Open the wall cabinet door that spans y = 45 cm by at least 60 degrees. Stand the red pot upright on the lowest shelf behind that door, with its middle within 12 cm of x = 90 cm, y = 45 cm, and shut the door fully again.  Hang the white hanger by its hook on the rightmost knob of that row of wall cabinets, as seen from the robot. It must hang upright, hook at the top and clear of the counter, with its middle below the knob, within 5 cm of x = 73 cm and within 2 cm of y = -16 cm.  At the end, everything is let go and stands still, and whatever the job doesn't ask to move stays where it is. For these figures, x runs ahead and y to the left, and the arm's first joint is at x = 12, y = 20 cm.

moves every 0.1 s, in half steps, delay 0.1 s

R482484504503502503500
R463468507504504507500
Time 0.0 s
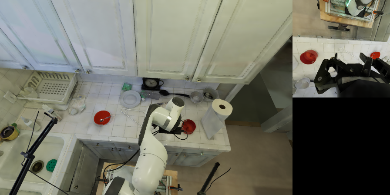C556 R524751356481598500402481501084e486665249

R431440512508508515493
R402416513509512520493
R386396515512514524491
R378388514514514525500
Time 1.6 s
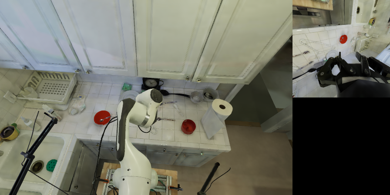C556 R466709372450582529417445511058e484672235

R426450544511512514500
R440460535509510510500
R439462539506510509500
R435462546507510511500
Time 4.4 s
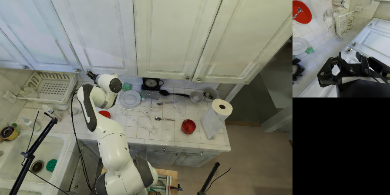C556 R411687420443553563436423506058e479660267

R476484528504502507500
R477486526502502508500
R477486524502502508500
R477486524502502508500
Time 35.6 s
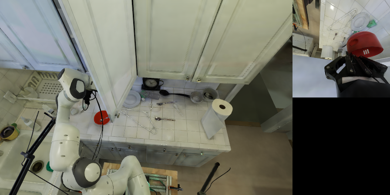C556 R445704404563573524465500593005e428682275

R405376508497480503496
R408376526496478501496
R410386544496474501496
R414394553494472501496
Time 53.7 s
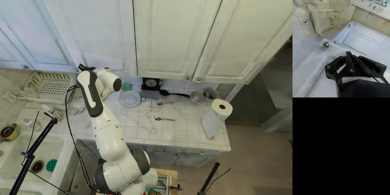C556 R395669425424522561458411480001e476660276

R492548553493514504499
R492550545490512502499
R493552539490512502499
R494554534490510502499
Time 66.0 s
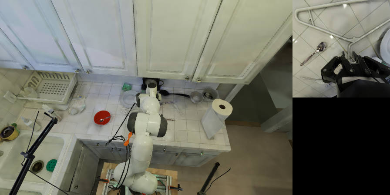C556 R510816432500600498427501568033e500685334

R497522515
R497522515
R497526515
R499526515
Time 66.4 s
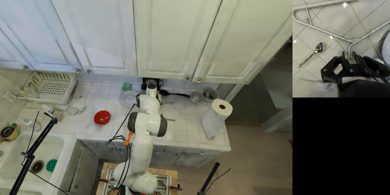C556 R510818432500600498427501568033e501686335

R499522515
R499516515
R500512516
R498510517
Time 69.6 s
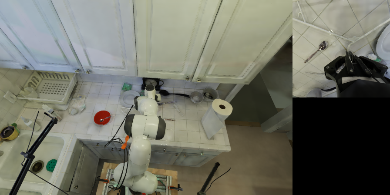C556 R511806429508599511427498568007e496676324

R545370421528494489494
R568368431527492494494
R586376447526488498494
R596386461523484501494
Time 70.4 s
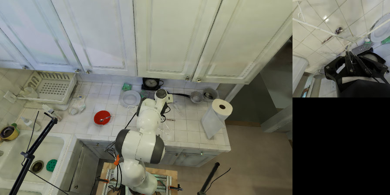C556 R533774420509593536422484561007e492663298

R579410477523480503494
R578404475525480502494
R573398470527478502494
R570394467529478501494
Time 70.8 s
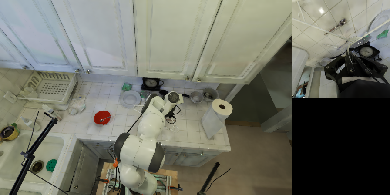C556 R546762417505588548419476553007e491661292

R567386462533476498494
R564380458536476498494
R559372453542476494494
R556366450546476493494
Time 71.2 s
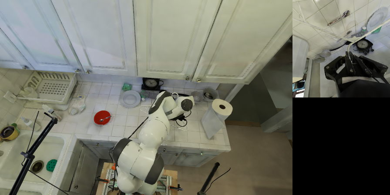C556 R559747411502579562415469542007e490660283

R548362452549478490494
R543360455551478488494
R537360467552480484494
R534360478553482481494
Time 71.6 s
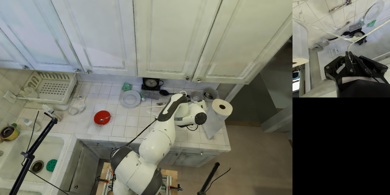C556 R569728402500563578411465528007e489660272

R533362490553484479494
R535362500552486477494
R541366509554488475494
R549370515553492471494
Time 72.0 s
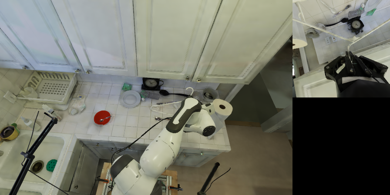C556 R576710399501541591407467515007e489661265

R561390516548496470494
R566412517543498471494
R566432517535500473494
R564452520527502477494
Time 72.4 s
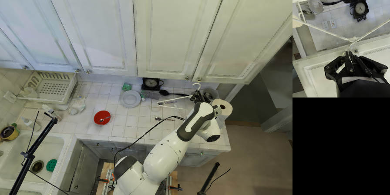C556 R584697399504519598404475508007e491661264

R556464520524502478494
R548470521520502481494
R541472519516502482494
R535472516515502484494
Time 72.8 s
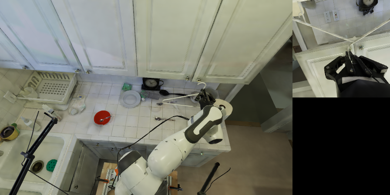C556 R592694399507509599402480508007e494661268

R530472515513500485494
R528472514513500485494
R528472514513500487494
R528474514513502487494
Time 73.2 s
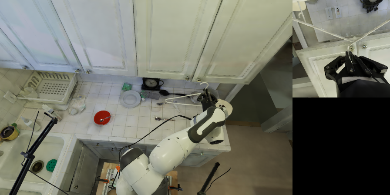C556 R595694399508505600402483509007e495661271

R522474513509502488494
R516476515507500488494
R510474514508498490494
R509474512508498490494
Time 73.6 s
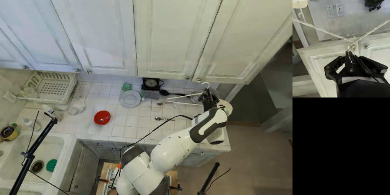C556 R597693400509503600402485509007e496661272

R509476512506500490494
R509476510506500490494
R507482511504500493494
R504488507
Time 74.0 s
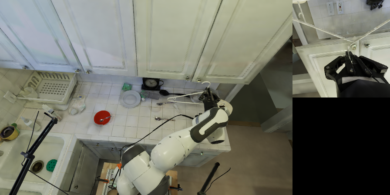C556 R598691400509501600401487509007e496661273

R503496503
hold
hold
hold
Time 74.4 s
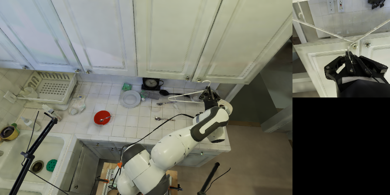C556 R599690401509500600401489509007e497661275

hold
R500504518
R503508540
R507514564
R512520584
R513524589
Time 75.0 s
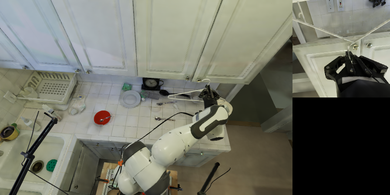C556 R599691406509498600401488509007e498661278

R514526587
R503532563
R491536541
R480538521
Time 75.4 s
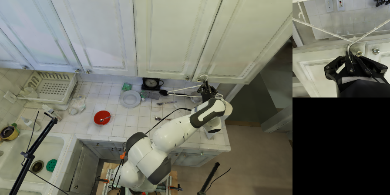C556 R599695417508499600401488508007e500662288

R475538508
R473538500
R473542498
R471542499
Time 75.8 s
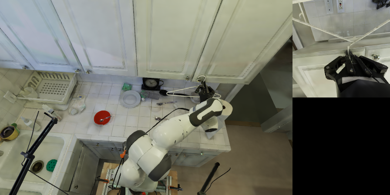C556 R598700420509499600401489509007e500663291

R471540499
R475530498
R481520498
R485512497500498500531
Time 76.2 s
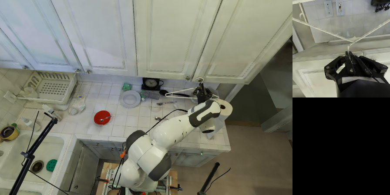C556 R596704420509499600401489509007e500663291

R487510497500498500531
R487510497500498502530
R489510496499500502520
R491508496499500502511
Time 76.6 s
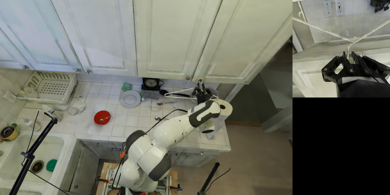C556 R595705420509499600401489508031e500663291

R493504496
R497500495
R499496494
R501496494
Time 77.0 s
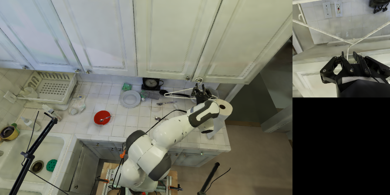C556 R594706420508500600401488508038e500663291

R501496494
R501498496
hold
hold
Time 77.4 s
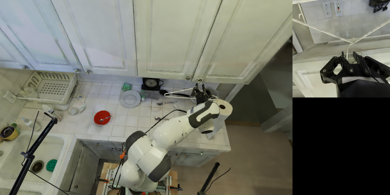C556 R594705419508499600401488508038e500662290

R498502484
R498502466
R496502448
R492500438
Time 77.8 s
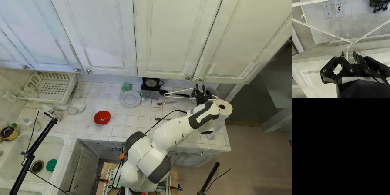C556 R594706417509499600401488509038e499662288

R490500439
R487500456
R489500462
R491502469
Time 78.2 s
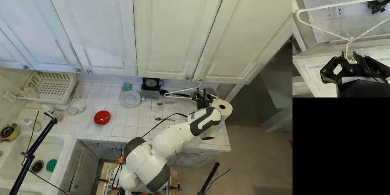C556 R594705410510499599401488510038e498661282

R493504471
R495504472
R496504474
R496504474
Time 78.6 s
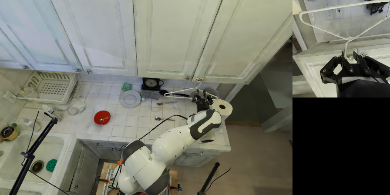C556 R593705406510499600401488510038e497661278

R496504476
R497504478
R498504484
R500504490
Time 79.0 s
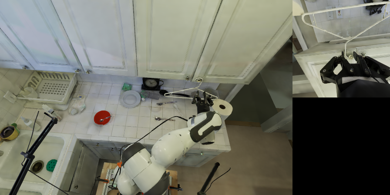C556 R592705403510499600401488510038e497661275

R501504494
R501504496
R501504496
R501504496
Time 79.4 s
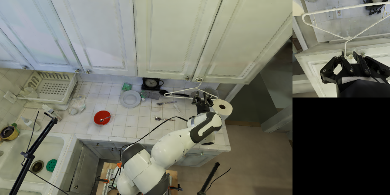C556 R592705403510499600401488509038e496661275

R501502498
hold
hold
R497498503
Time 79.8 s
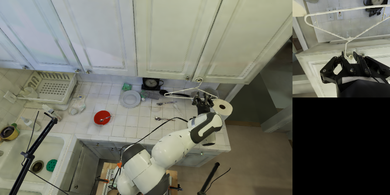C556 R593706402510500600401489510038e497661275

R497498503
R497498503
R499498502
hold
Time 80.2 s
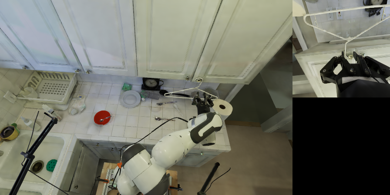C556 R592706402509500600401489509038e497661275

hold
hold
hold
hold
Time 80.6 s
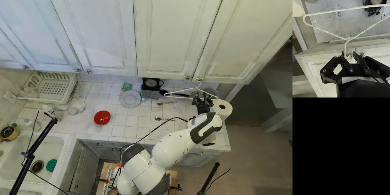C556 R592706402509500600401488508038e497661275

hold
hold
hold
hold
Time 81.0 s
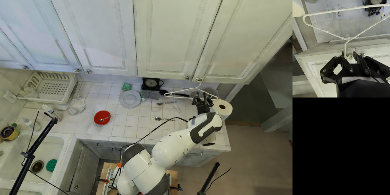C556 R592706402509500600401488508038e497661275

hold
hold
hold
hold
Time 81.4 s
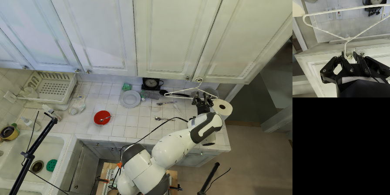C556 R592706402509500600401488508038e497661275

hold
hold
hold
hold
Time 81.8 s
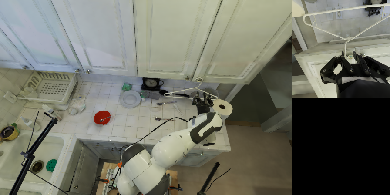C556 R592706402509500600401488508038e497661275

done
